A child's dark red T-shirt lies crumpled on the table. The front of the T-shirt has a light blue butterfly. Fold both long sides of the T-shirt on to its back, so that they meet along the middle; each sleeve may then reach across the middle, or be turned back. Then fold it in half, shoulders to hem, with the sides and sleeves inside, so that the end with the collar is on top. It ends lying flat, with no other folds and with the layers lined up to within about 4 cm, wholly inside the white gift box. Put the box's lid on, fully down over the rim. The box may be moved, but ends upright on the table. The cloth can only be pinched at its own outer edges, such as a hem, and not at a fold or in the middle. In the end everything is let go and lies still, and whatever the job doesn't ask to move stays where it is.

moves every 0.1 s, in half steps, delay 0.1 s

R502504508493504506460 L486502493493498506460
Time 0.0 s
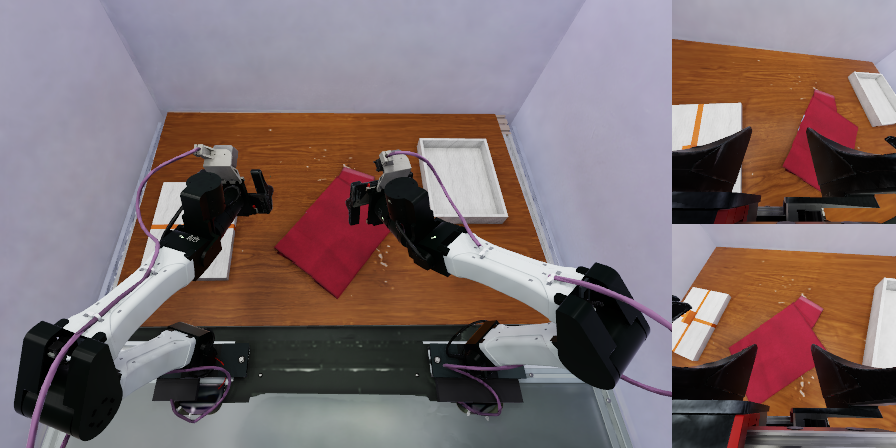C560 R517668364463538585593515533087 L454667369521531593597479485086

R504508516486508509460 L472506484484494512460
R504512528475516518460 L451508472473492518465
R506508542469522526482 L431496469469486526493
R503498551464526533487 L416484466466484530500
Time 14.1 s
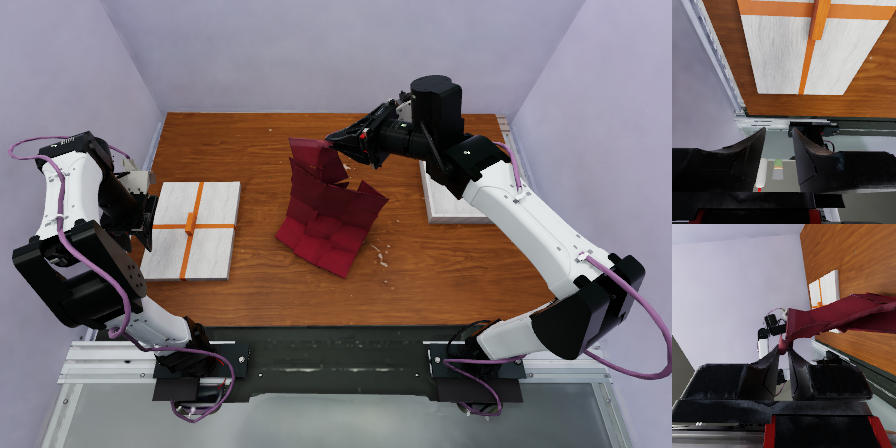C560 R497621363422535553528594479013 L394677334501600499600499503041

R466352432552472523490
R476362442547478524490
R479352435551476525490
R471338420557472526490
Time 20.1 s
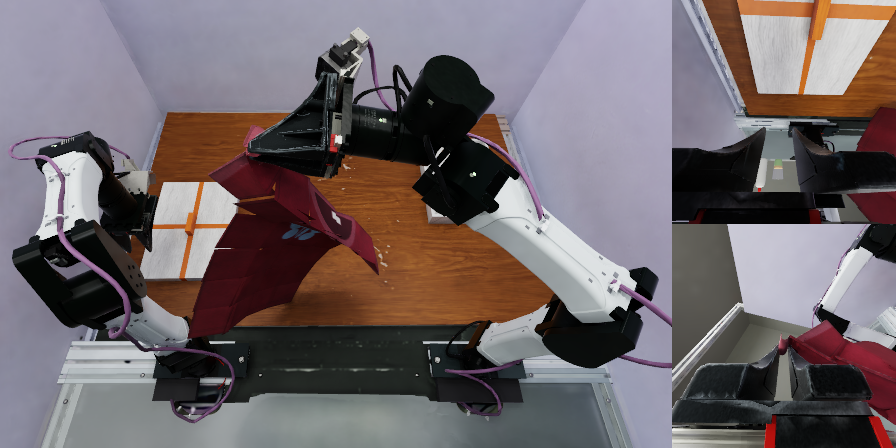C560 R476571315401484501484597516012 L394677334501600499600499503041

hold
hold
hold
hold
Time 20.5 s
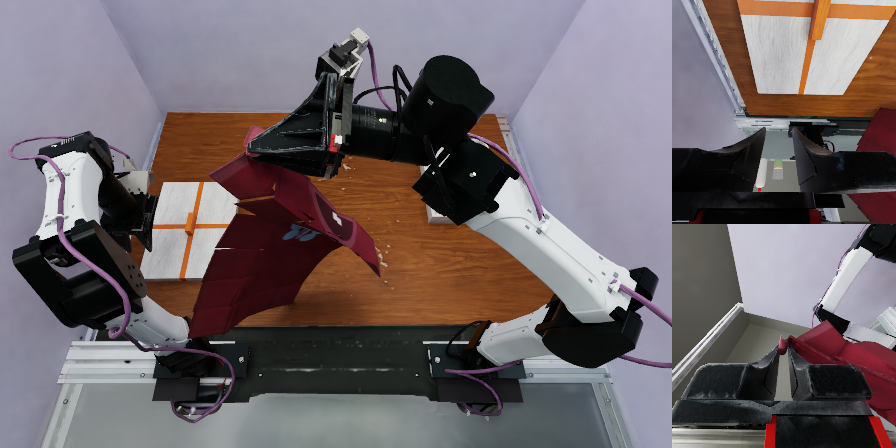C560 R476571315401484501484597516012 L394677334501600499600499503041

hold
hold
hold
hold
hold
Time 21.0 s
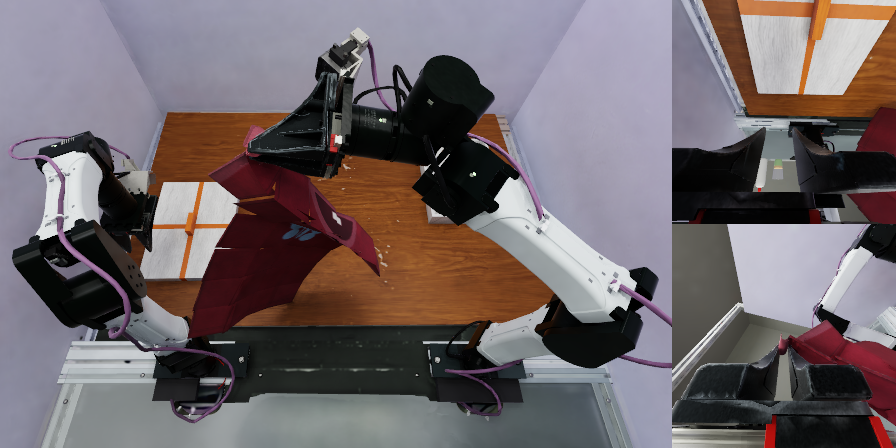C560 R476571315401484501484597516012 L394677334501600499600499503041

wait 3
R500492502509498504490
R500486502518496506490
R499480504534492513490
R499472504547488518490
R499468506556484522490
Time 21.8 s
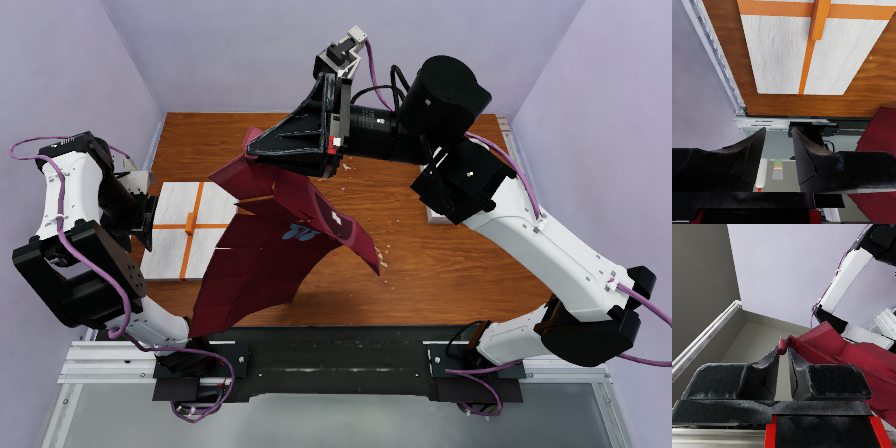C560 R475572315401483499483596521012 L394677334501600499600499503041

R508460506563484522490
R513462501566480520490
R515468494568478517490
R515488493566472509490
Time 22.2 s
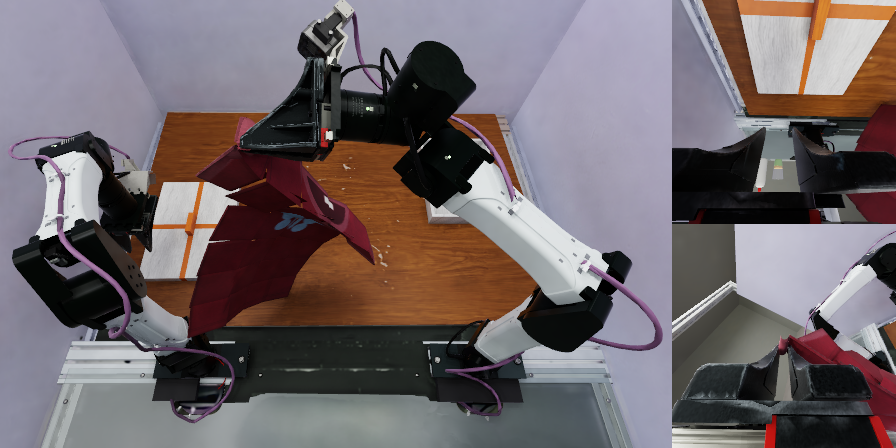C560 R473570317403479485474586544012 L394677334501600499600499503041

R513512493561468504490
R516536496559464499490
R518556500557464497490
R536564512560476501490
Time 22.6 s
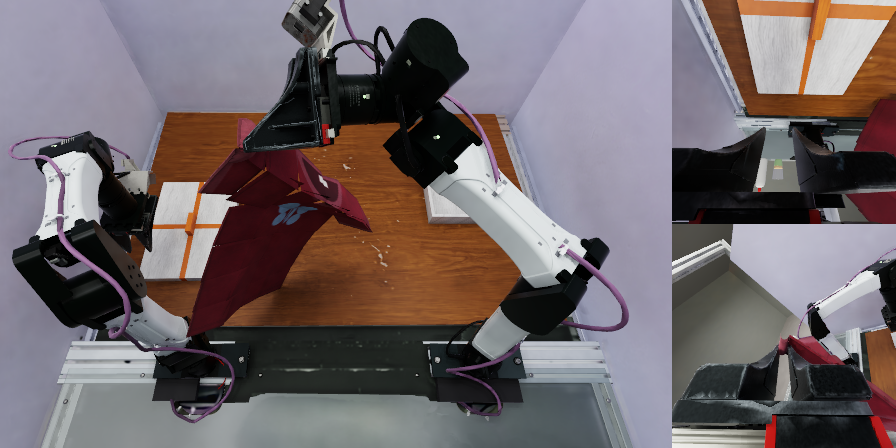C560 R473574317407484466466573559012 L394677334501600499600499503041

R551564525563486504490
R546544522549494507490
R551540533542502505490
R556534536538508506490
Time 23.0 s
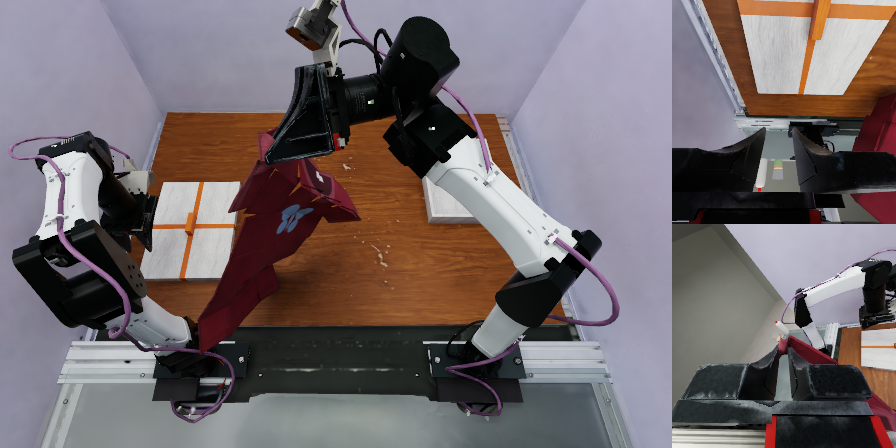C560 R477583321409491460463560571012 L394677334501600499600499503041

R564532545536512504490
R563536557527516500490
R555540561516518496490
R548550567506518492490
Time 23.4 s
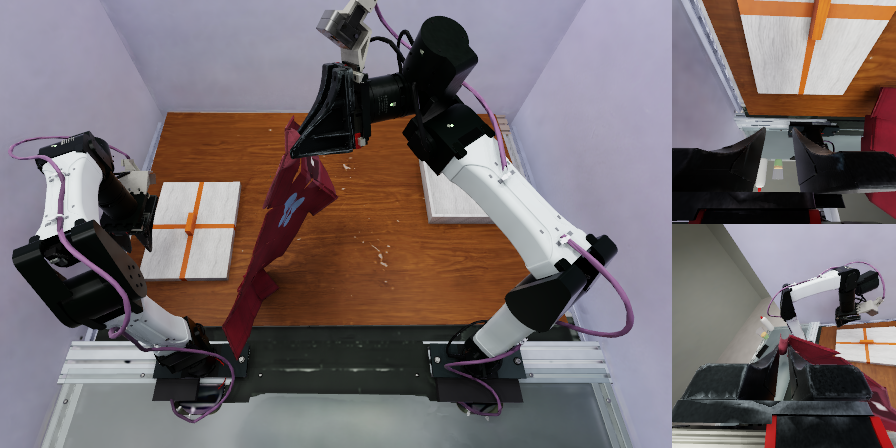C560 R485588330406495467469546583012 L394677334501600499600499503041

R536542551502514491490
R533540554495514489490
R532540558489516488490
R533548572482520486490
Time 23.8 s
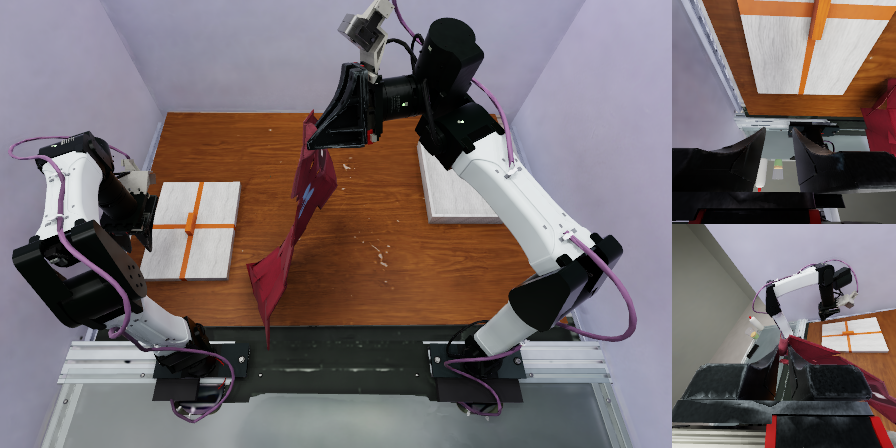C560 R489594338403498474476546585012 L394677334501600499600499503041

R527542564483518488490
R522554571476520485490
R520562577474522484490
R522568587471526482490
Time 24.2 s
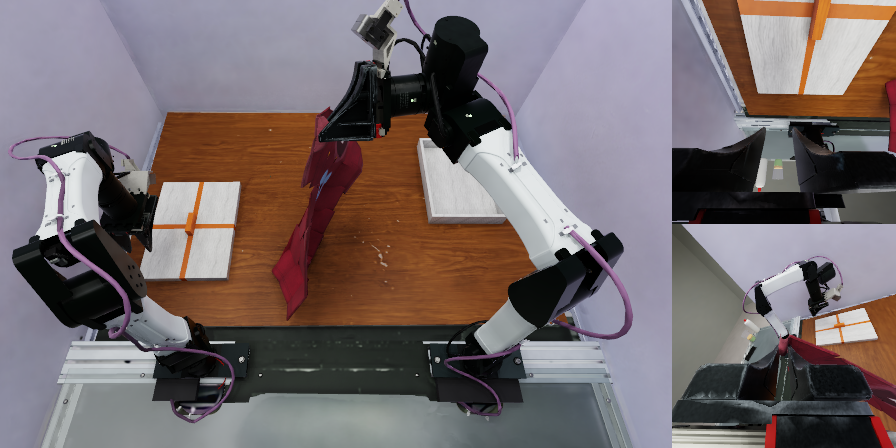C560 R493599346401502483487553584012 L394677334501600499600499503041

R529576590469528482490
R532578585472526484490
R536576578474524485490
R530562559479518488490
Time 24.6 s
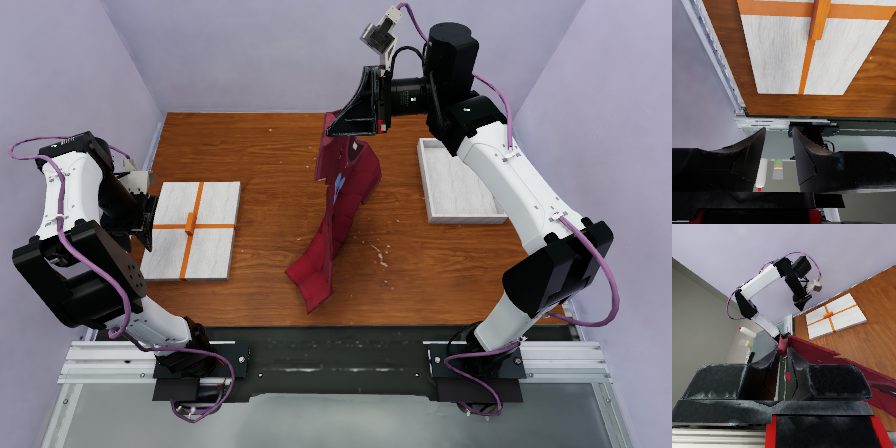C560 R496608357400507494500562579012 L394677334501600499600499503041

R531572552478518487490
R534582548480518486490
R540592550480520486490
R537578543483516490490
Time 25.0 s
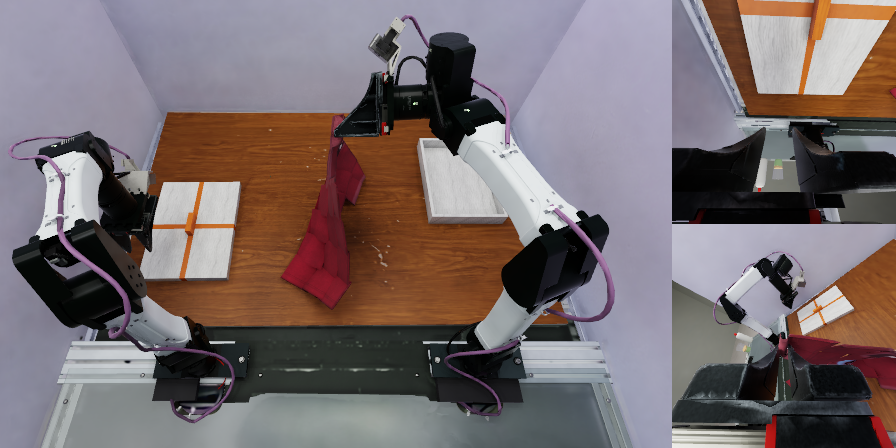C560 R499617364401513503510567574012 L394677334501600499600499503041

R538576540487516489490
R538576539489516488490
R544588541489518486490
R539576534487516489490
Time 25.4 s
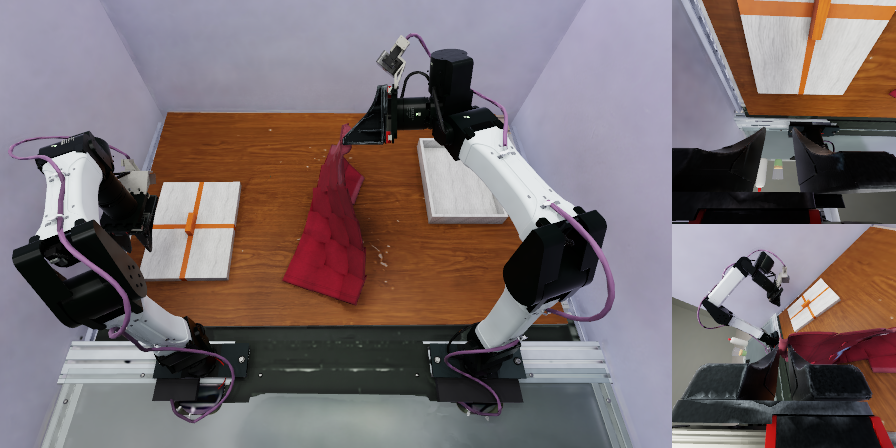C560 R504629370402519511521570569012 L394677334501600499600499503041

R543578533487516487490
R542580531487514487490
R549592534484516485490
R544582529485512487490
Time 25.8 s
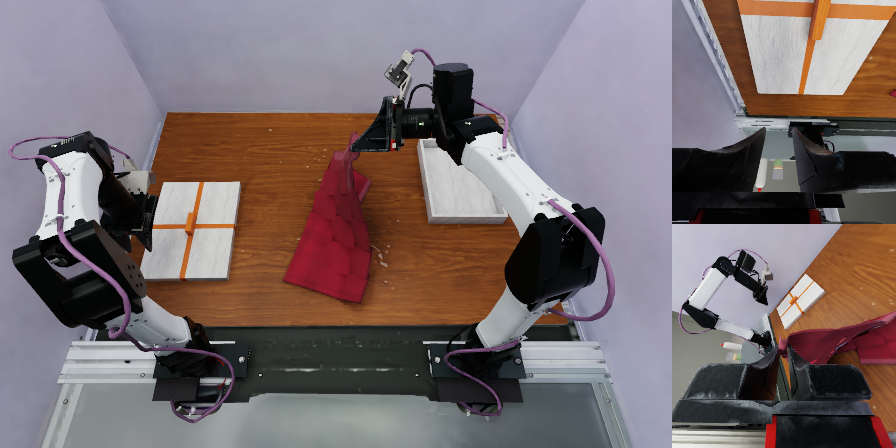C560 R509638374405525518530570564012 L394677334501600499600499503041

R545584527480512486490
R549584524478512485490
R554592522473514482490
R549580515476512485490
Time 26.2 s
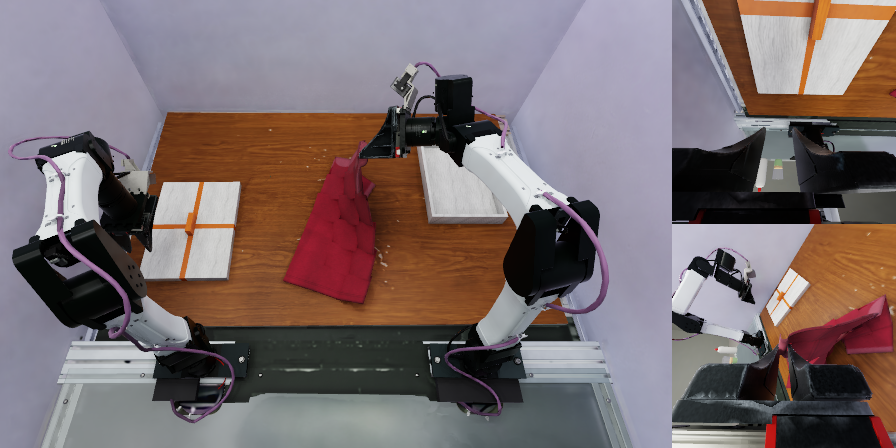C560 R515648378408533522540571558012 L394677334501600499600499503041

R552584513470510486490
R556584510466508487490
R560586511462508488490
R567590513458510487490
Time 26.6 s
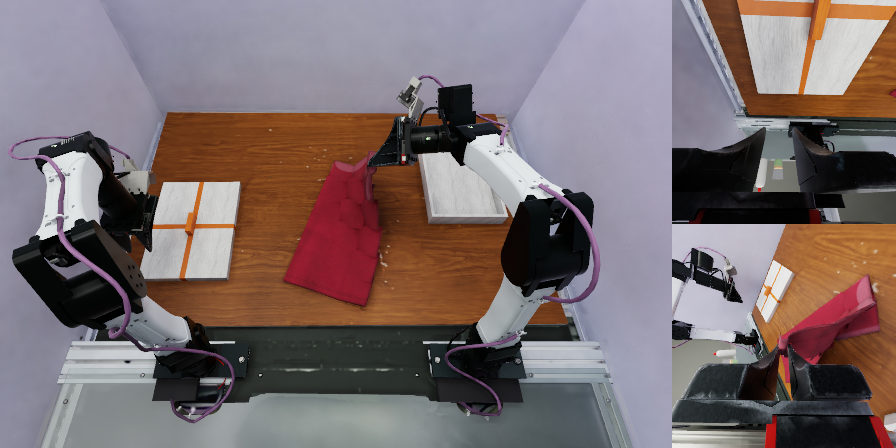C560 R520658380412541523547574548012 L394677334501600499600499503041

R567578513458510489490
R562564512461508491490
R564562510463506492490
R563566508464506494490
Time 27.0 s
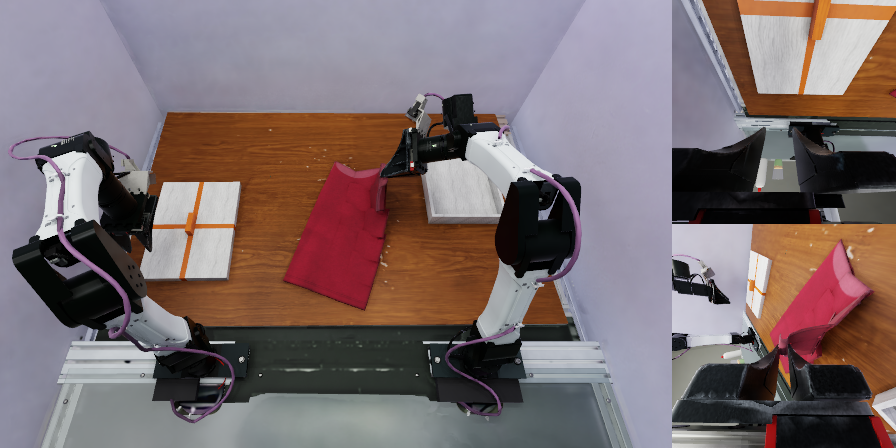C560 R530673383417552519555578530012 L394677334501600499600499503041

R565572506462506494490
R551552498469506497490
R551552500470504497490
R551550500470504497490
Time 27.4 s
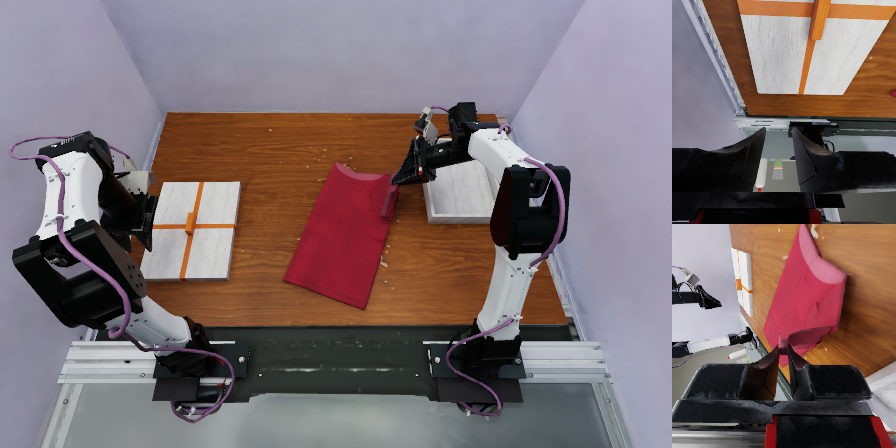C560 R537683385419558514559578518012 L394677334501600499600499503041

R560558509470506495490
R552550504472506496490
R551550497472506496490
R544538496475504500490
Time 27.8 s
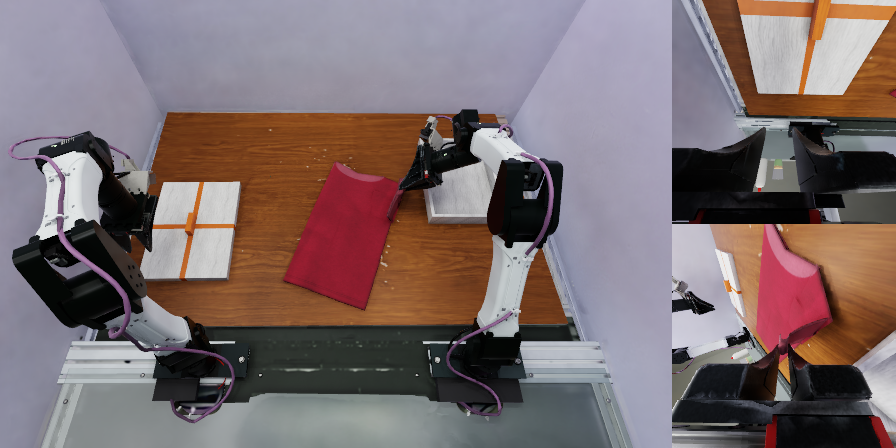C560 R544692387422562510563577509012 L394677334501600499600499503041

R539532501477504499490
R539532499478504501490
R536528494480504501490
R531526491480504501490
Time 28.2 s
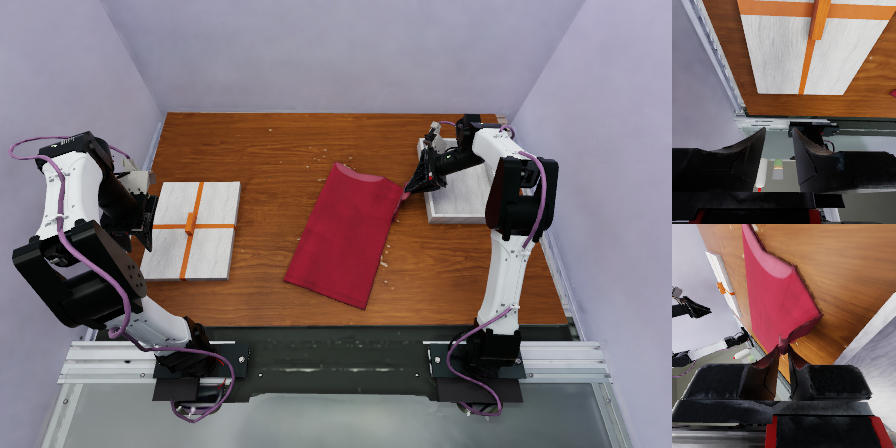C560 R549697389424565507565576504012 L394677334501600499600499503041

R526526490480504501490
R522520491482504502490
R525512492486504503490
R527504494488502503490
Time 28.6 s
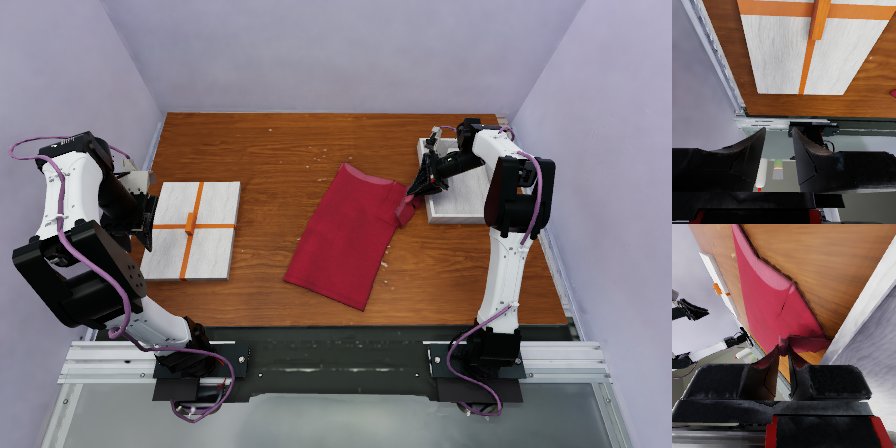C560 R551702388425566504566575499012 L394677334501600499600499503041

R530500497491502504490
R530500497491502504490
R527504492491504504490
R522504491489504505490
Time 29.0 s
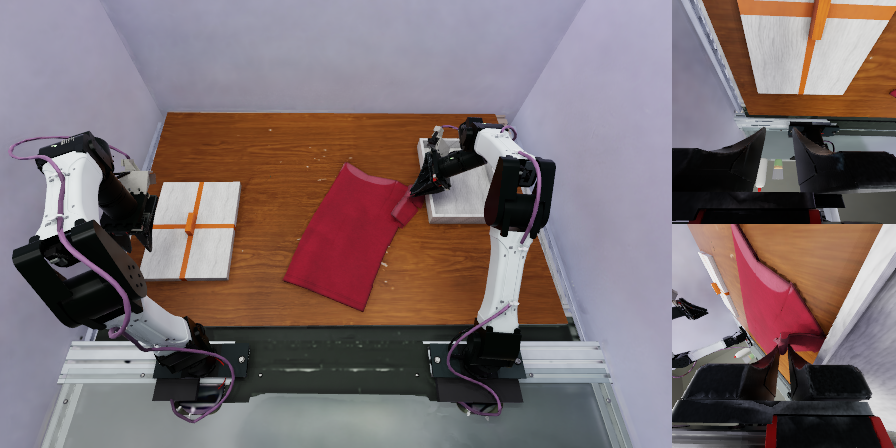C560 R553701389425566504566575500012 L394677334501600499600499503041

R521502491489504505490
R519504492489504505490
R519502492491504504490
R519502494491504504490
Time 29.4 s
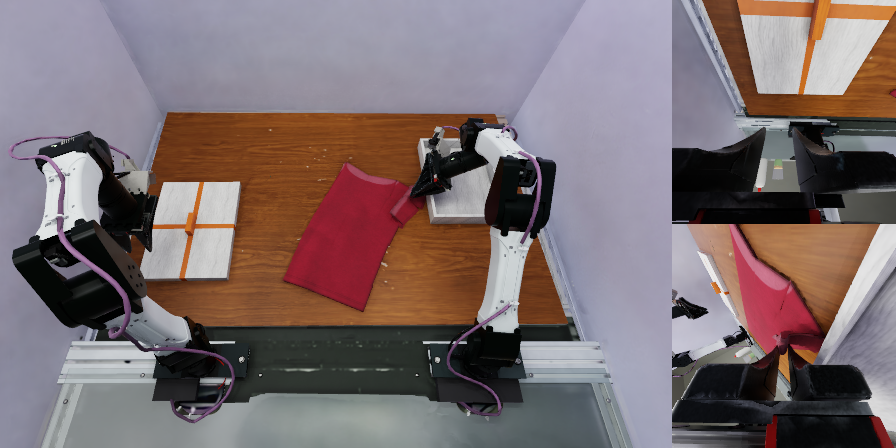C560 R553702389425566503566575500012 L394677334501600499600499503041

R515502494493504504490
R509500496495504503490
R501498498
R495496497
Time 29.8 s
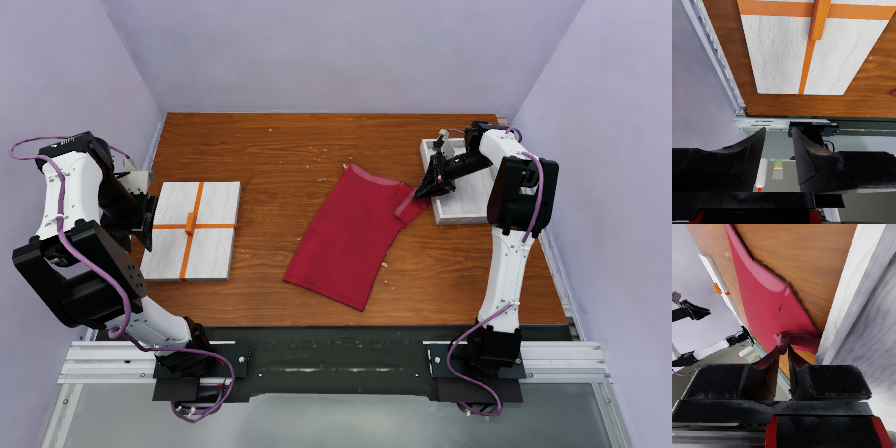C560 R556702388425566503566575496012 L394677334501600499600499503041

R494496499
R494496499
R494496499
R494496499
R494496499
R496496499
R496496499
R496496499
R496496499
R496498499
R496498499
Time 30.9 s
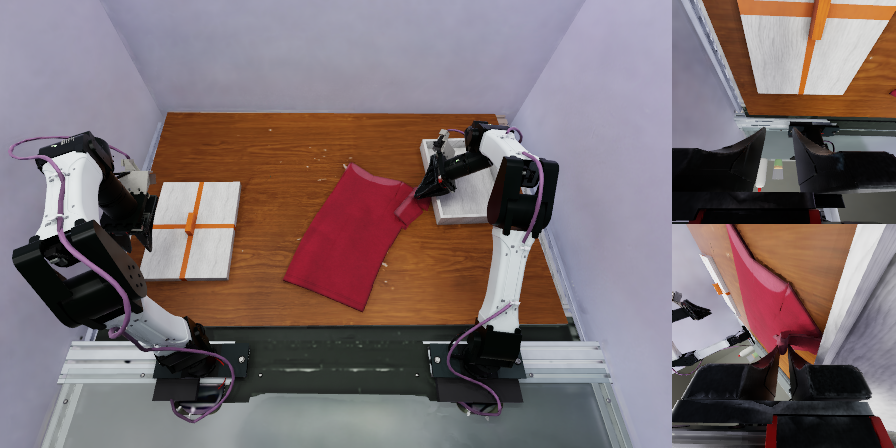C560 R556702388424565503565576496012 L394677334501600499600499503041

R498498499
hold
hold
hold
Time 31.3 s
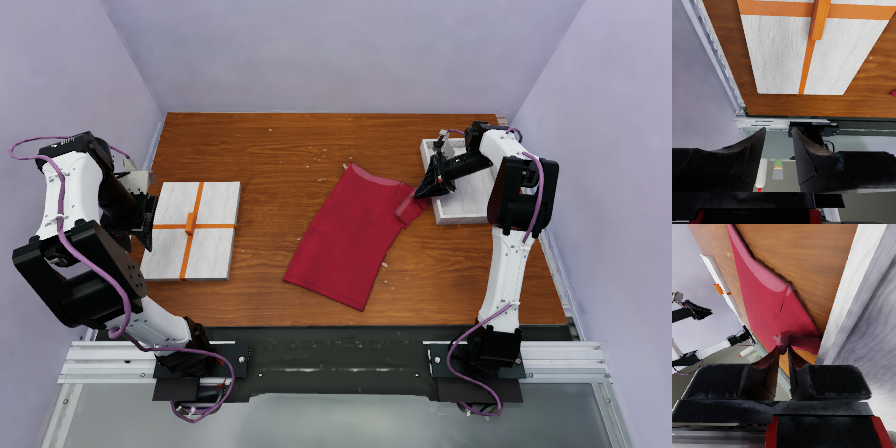C560 R556702388424565503565576495012 L394677334501600499600499503041

hold
hold
hold
R506492499502506500490 L521502495500510500489
R512486497502512500490 L541504491500520500489
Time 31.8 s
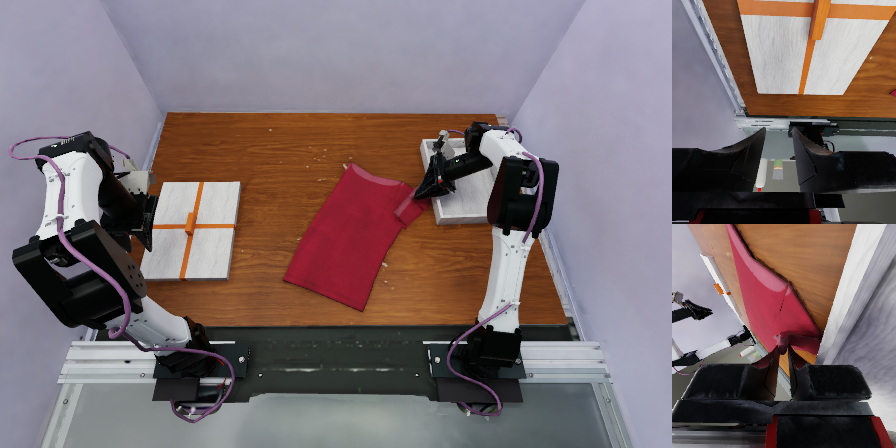C560 R556702388424565503565576495012 L394677334501600499600499503040

R520476497502520500490 L569506486500532500492
R532458507506526499490 L582502483504540501500
R534454515510526498490 L569498486506536501500
R540456515512528497490 L567500487504536501500
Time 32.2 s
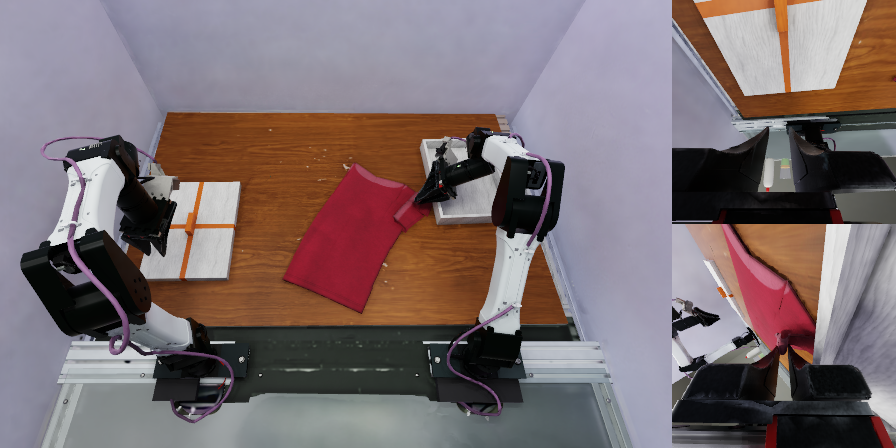C560 R557700384424565507563576486012 L406679331501600498599499485030

R542466513509530496490 L569502488504538501500
R540478511507526496490 L563506488502534500500
R544480512507522496490 L571504486502538500500
R546484512509516496490 L573504485504538499500
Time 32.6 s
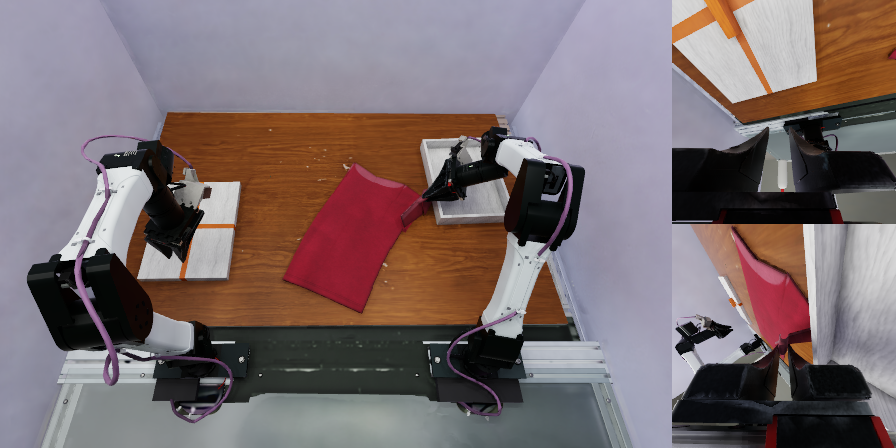C560 R561697384425564516561576479012 L417680330500600499594499466030

R541488507507510496490 L564506485502532500500
R544492502507506494490 L573506485502534500500
R545496498507504494490 L573506487502534500500
R540498497507502494490 L564506485502528500500
